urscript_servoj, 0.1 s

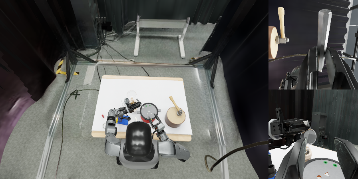R joints -2 -42 54 9 19 -62 -20, 243 -94 218, 80 50 32, 51 -86 6, 39. L joints -39 18 -4 47 -96 71 -28, 330 -7 232, 37 -91 22, 8 26 96, 11. Camera -124 22 1224, 50 1 -87, 2 -100 0
servoj([-0.0280, -0.7328, 0.9366, 0.1621, 0.3297, -1.0757, -0.3527]) # right
rq_move(134) # right
servoj([-0.6857, 0.3177, -0.0656, 0.8233, -1.6686, 1.2366, -0.4858]) # left
rq_move(221) # left

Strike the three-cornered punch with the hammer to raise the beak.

servoj([0.1374, -1.1200, 0.9940, -0.0947, 0.5579, -1.0190, -0.3327]) # right
rq_move(78) # right
servoj([-0.6717, 0.3298, -0.1951, 0.6446, -1.3988, 1.0161, -0.6695]) # left
rq_move(255) # left
